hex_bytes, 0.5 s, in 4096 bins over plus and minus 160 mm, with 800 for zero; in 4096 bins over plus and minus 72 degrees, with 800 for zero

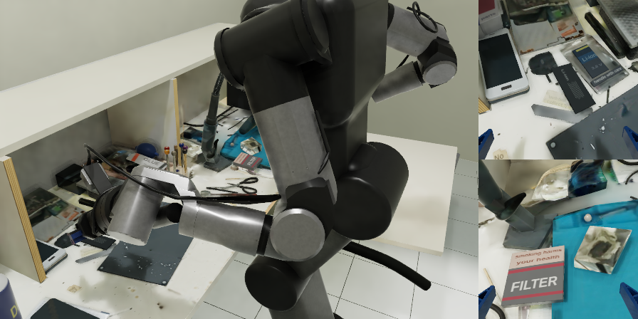R 121 573 1213, -75 55 36, 47 7 88, 101. L -301 555 705, -54 60 59, 72 -3 69, 101. Camera 702, 1 48 88, 100 -2 0

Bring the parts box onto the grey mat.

75786D7E07D27C0801000800800800800800800000
